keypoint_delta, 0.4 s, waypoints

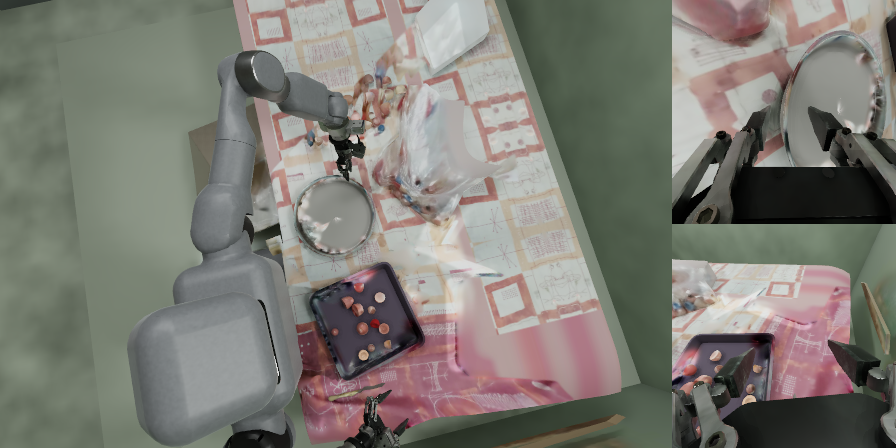R 180 1081 -357, 71 58 41, 51 -2 -86, 88. L 47 1263 391, 21 88 -43, -21 -39 -90, 46. Camera 1336, 0 99 16, 100 0 0

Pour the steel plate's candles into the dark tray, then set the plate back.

L505456514500497493503501501
